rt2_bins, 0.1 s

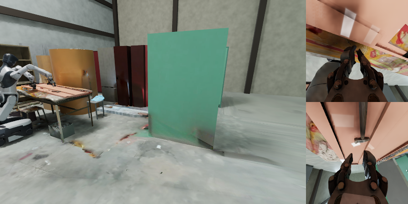R 446 -599 136, 10 -30 -95, 99 3 10, 31. L 343 -97 67, 12 -4 -99, 32 -94 7, 4. Camera -1482 -3700 657, 88 39 -28, 40 -92 0

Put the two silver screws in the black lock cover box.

0 128 128 128 128 128 128 188 130 137 131 127 130 118 255
